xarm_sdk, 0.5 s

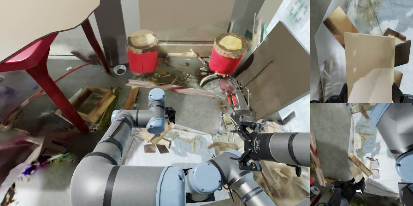R 75 -243 434, 37 29 -88, -92 21 -32, 88. L 294 18 110, -10 5 -99, -99 -12 9, 64. Camera -101 29 1006, 55 -2 -84, -7 -100 -2
right.set_servo_cartesian([75.4, -243.3, 433.6, -160.0, 20.1, -95.4])
right.set_gripper_position(850)
left.set_servo_cartesian([293.9, 17.7, 110.3, 174.7, 3.7, -83.7])
left.set_gripper_position(621)

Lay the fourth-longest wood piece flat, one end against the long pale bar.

right.set_servo_cartesian([75.4, -243.2, 433.7, -160.0, 20.2, -95.4])
left.set_servo_cartesian([379.6, -4.0, 108.8, 177.4, 3.5, -62.9])
left.set_gripper_position(237)
